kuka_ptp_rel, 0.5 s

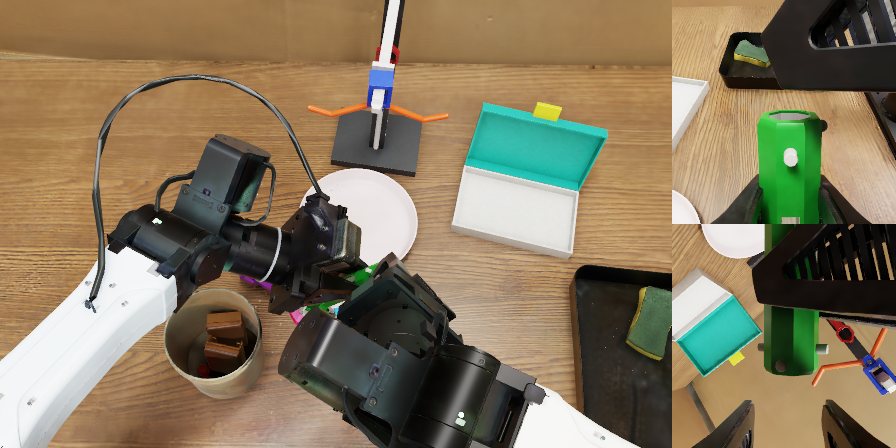R joints 64 71 72 -65 53 -81, 238 -75 291, 85 -9 -52, 42 71 56, 35. L joints -27 85 67 -34 57 45, 248 -36 241, -9 -90 -43, -100 8 3, 24. Camera -2 -2 867, 46 -1 -89, 1 -100 1

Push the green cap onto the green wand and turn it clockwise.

R: PTP_REL {A1 -4.32, A2 -1.95, A3 6.82, A4 -14.47, A5 -6.84, A6 21.21}
R: GRIP(40.2)
L: PTP_REL {A1 0.63, A2 -0.32, A3 -0.33, A4 1.15, A5 -1.45, A6 0.69}
L: GRIP(0.0)
